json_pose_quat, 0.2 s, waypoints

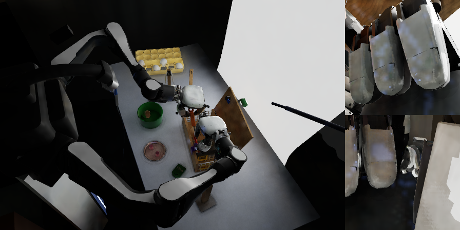R 406 -118 153, -63 34 -70, -33 -93 -15, 32, tips 34 101 69, 35 44 75, 22 72 5, 35 72 -11, 51 70 -24. L 439 9 151, -2 -49 -87, 96 -25 12, 15, tips 38 -92 70, 37 -50 71, 19 -71 12, 34 -70 -2, 41 -78 -26. Camera 122 -570 1023, 22 56 -80, 93 -37 0
{"right": {"position": [0.406, -0.118, 0.153], "rotation": [0.134, -0.913, 0.129, 0.363], "gripper": 0.032, "thumb": [0.034, 0.101, 0.069], "index": [0.035, 0.044, 0.075], "middle": [0.022, 0.072, 0.005], "ring": [0.035, 0.072, -0.011], "little": [0.051, 0.070, -0.024]}, "left": {"position": [0.439, 0.009, 0.151], "rotation": [0.195, 0.775, 0.579, -0.161], "gripper": 0.015, "thumb": [0.038, -0.092, 0.070], "index": [0.037, -0.050, 0.071], "middle": [0.019, -0.071, 0.012], "ring": [0.034, -0.070, -0.002], "little": [0.041, -0.078, -0.026]}}

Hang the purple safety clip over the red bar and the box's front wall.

{"right": {"position": [0.398, -0.144, 0.166], "rotation": [0.154, -0.919, 0.199, 0.302], "gripper": 0.044, "thumb": [0.034, 0.102, 0.069], "index": [0.035, 0.043, 0.075]}, "left": {"position": [0.449, 0.017, 0.144], "rotation": [0.214, 0.770, 0.575, -0.177], "gripper": 0.000}}
